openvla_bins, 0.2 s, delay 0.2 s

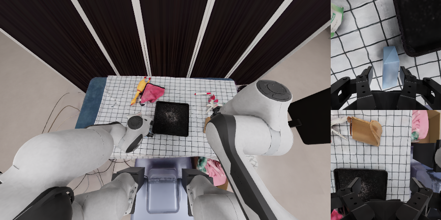R 242 82 539, 1 39 92, -6 92 -39, 85. L -145 179 792, -3 38 93, 93 35 -12, 48. Camera 852, 0 -38 -92

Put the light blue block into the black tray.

128 128 128 128 128 128 255 128 128 128 128 128 128 144
